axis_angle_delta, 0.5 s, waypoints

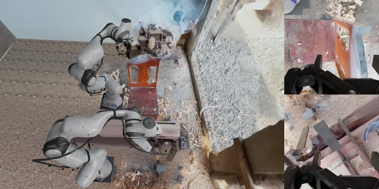R 356 -120 317, 1 1 -100, -84 54 0, 89. L 149 599 440, -2 3 -100, 1 100 3, 88. Camera 333 -379 1391, -3 51 -86, 100 7 0

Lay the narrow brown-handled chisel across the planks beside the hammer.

right position: 0.3 -0.7 0.1; rotation: -0.52 0.18 -0.83 1.8
left position: 0.0 0.0 0.0; gripper: 8.9
